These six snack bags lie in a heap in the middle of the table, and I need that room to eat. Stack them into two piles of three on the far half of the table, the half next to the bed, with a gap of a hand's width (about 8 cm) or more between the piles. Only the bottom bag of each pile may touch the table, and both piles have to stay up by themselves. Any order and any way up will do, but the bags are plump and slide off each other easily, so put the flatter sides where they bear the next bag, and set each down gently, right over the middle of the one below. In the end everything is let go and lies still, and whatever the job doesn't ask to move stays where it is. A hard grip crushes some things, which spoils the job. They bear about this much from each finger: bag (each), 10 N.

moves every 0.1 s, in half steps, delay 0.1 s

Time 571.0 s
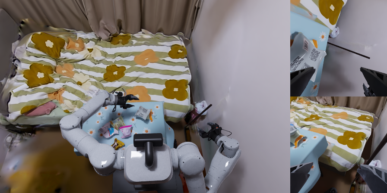C562 R605787345467558574592502539079e580763237 L488794392586549512546414521078e400726321

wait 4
L496504499e498498498
L485510501501494504500e492494492
L467518501502488509500e483488482
L451526498502482511500e475482474
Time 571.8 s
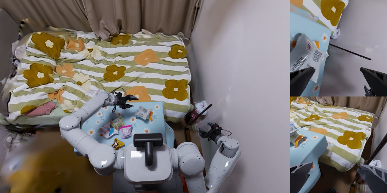C562 R605787345467558574592502539079e580763237 L485796392584552516548415522078e399724319

L438534495501478515500e471478465
L423538487500472516500e467476456
L412540481500468516500e464472447
L404544471500464518500e464474439
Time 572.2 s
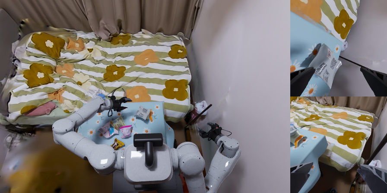C562 R605787345467558574592502539079e580763237 L469804391573560533552420531078e392720310

L400544460498458518500e464476429
L401542446497454514500e468478421
L406538434495452511500e471482416
L415534422494452509500e476488411
